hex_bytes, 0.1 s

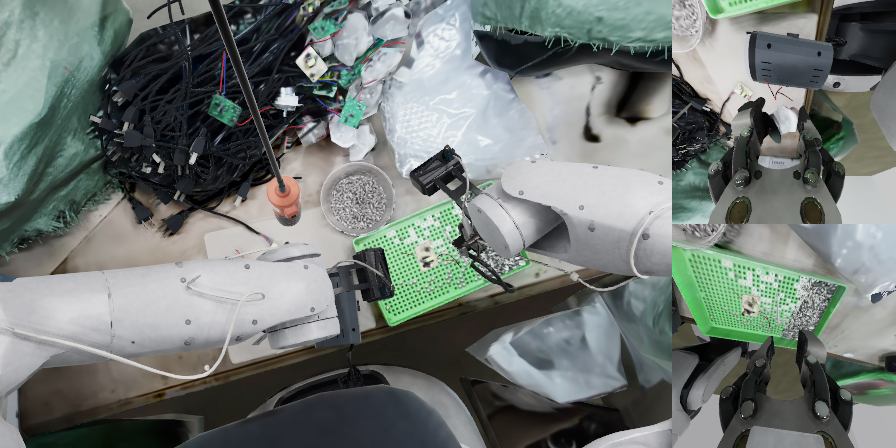R 205 951 143, -1 100 3, 81 -1 59, 31. L -43 938 36, 0 100 0, 24 0 -97, 41. Camera 1054, 0 99 16, 100 0 0

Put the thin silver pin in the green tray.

7EA86B7858098427EDA018AF7ED80480B8007CEB56
